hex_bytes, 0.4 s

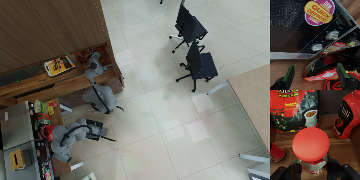R -470 1533 906, -22 62 75, 96 -1 29, 48. L -1021 1935 -132, -89 34 30, 0 -66 75, 91. Camera 2121, 0 95 30, 100 0 0

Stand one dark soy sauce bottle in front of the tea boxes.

70C651630A05804675E83800800800800800800000
